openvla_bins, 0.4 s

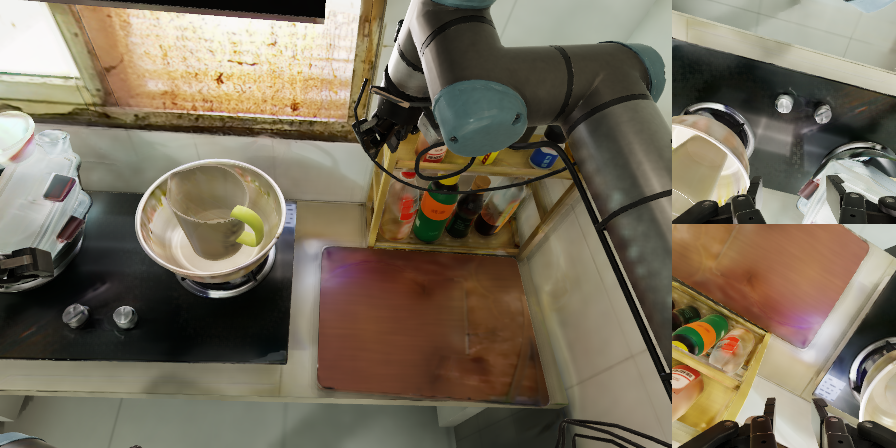R 75 -123 685, -15 36 92, -88 38 -29, 33. L -402 65 544, -9 13 99, -97 22 -12, 56. Camera 919, 7 -56 -82

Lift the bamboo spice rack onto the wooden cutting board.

220 128 128 127 152 164 97 128 128 128 128 128 128 164
